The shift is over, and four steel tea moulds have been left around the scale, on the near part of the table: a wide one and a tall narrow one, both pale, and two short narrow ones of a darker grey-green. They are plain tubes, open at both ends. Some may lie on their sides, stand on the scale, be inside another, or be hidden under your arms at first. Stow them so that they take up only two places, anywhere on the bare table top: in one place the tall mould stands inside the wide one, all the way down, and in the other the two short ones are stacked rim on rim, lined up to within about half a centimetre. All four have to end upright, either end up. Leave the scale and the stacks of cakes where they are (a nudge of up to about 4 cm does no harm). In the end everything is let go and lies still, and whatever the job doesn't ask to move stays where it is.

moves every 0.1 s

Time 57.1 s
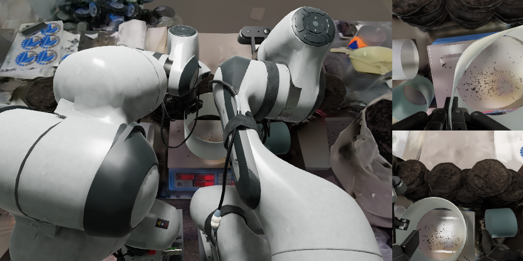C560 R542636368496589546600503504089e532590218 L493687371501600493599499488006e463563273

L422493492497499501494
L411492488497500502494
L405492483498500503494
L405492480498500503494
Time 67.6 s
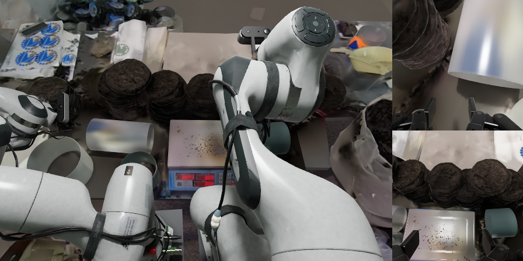C560 R542636368496589546600503504089e532590218 L372737398538587532510530405050e392609292

L516512524512526482500
L512508521511521485500
L510505519510518487500
L512502517508513488500
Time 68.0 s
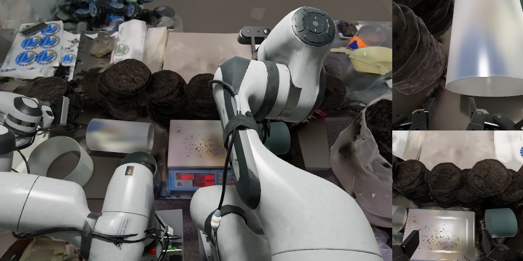C560 R542636368496589546600503504089e532590218 L377743401557578527497536407050e386625294

L514500515506511488500e493540506
L517500514505509488500e494539505
L517500514505508488500
L517501513505506488500
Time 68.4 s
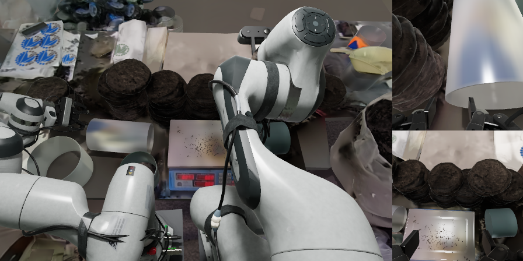C560 R542636368496589546600503504089e532590218 L383747403567571523494536407050e385635297

L517502513505506488500
L515499512505506489500
L513496512505506489500
L509493512506505491500e502528506
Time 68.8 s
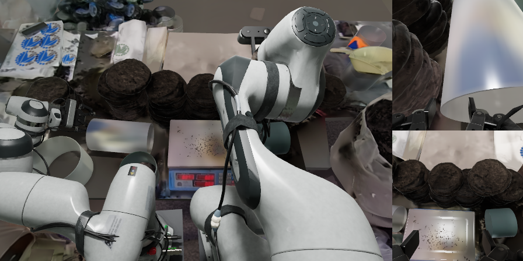C560 R542636368496589546600503504089e532590218 L388752404574565519493535407050e386643301

L506490512506504492500e502524504
L502488510507503494500
L499486507506502495500
L498485505506502497500
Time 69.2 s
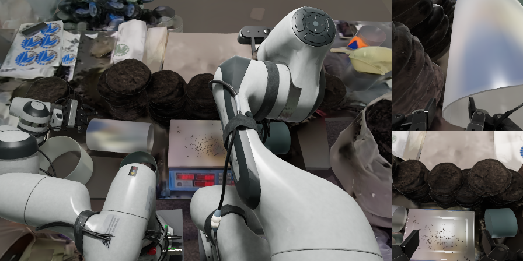C560 R542636368496589546600503504089e532590218 L390753406577561519494536407050e386648302

L497484505505502498500
L498483505505503498500
L498483505505503498500
L498486504505502499500
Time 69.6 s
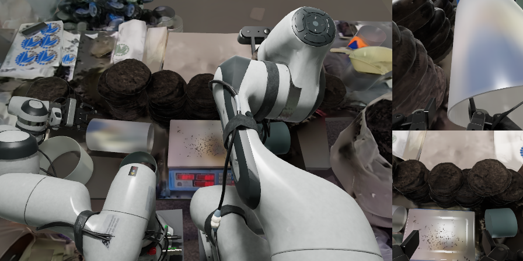C560 R542636368496589546600503504089e532590218 L390751406578560519493538408050e386649302

L498492502504501499500
L500497499
L501499498
L501500498
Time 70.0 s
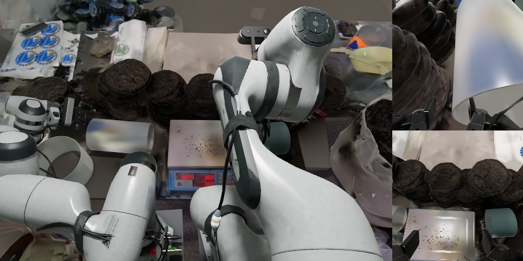C560 R542636368496589546600503504089e532590218 L389749407578559520493541409050e386649302

hold
hold
hold
hold
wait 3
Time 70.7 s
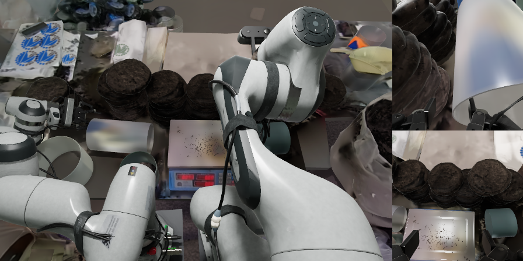C560 R542636368496589546600503504089e532590218 L389749407579558521493541409050e386649301

L501500499499500500460
L501500499499500500460
L501500499499500500460
L501500499499500500470
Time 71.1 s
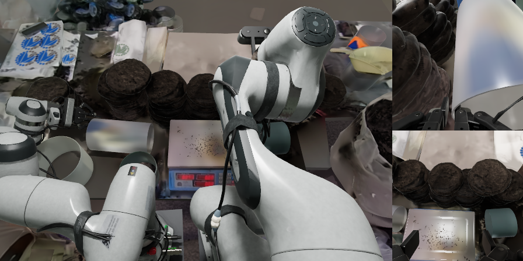C560 R542636368496589546600503504089e532590218 L389749407579558520493541409010e386649301

L501500499499500500487
L500500500499500500492
L500500500499500500492
L500500500499500500492
L499495500499500503492
L498490500500500505492
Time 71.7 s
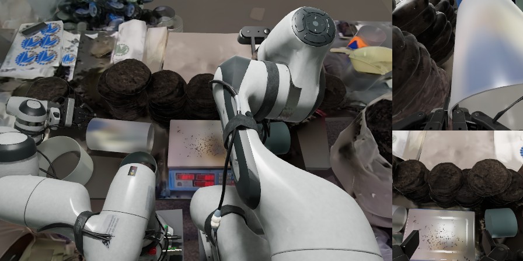C560 R542636368496589546600503504089e532590218 L389749407579558520493541409007e386648301

L496478500500500510492
L494466500500500515492
L492448499501499523492
L492433497501499529492e504408468
